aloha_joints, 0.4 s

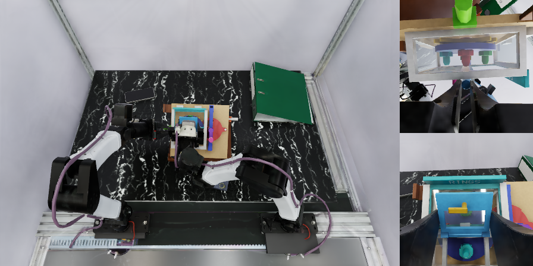R joints 69 117 61 71 71 -14, 316 60 199, 99 -5 9, -5 -100 0, 66. L joints -6 83 46 -14 43 -93, 316 134 164, 40 -73 -56, 79 -3 61, 12. Camera -178 10 968, 51 1 -86, 0 -100 -1
[-0.097, 1.443, 0.797, -0.238, 0.752, -1.625, 0.14, 1.198, 2.047, 1.073, 1.239, 1.241, -0.249, 0.76]

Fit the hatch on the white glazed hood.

[-0.115, 1.448, 0.795, -0.222, 0.742, -1.644, 0.00, 1.202, 2.046, 1.070, 1.237, 1.238, -0.249, 0.28]
